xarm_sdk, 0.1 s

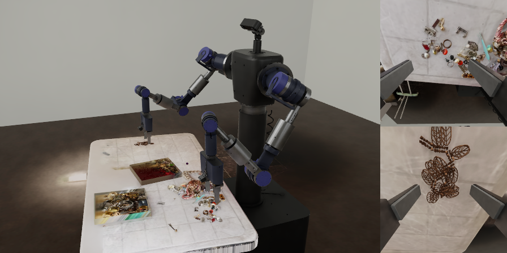R 480 -387 25, 0 0 -100, 0 -100 0, 83. L 403 486 101, -4 1 -100, 1 -100 -1, 90. Camera 929 1681 880, -32 -88 -34, -94 34 0
right.set_servo_cartesian([479.9, -387.5, 24.7, 179.9, 0.2, 0.2])
right.set_gripper_position(785)
left.set_servo_cartesian([402.6, 486.4, 101.5, -179.2, 2.4, 0.3])
left.set_gripper_position(846)

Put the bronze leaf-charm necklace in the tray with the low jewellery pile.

right.set_servo_cartesian([480.0, -387.5, 21.8, 179.8, 0.3, 0.3])
right.set_gripper_position(769)
left.set_servo_cartesian([402.5, 486.3, 101.5, -179.2, 2.4, 0.3])
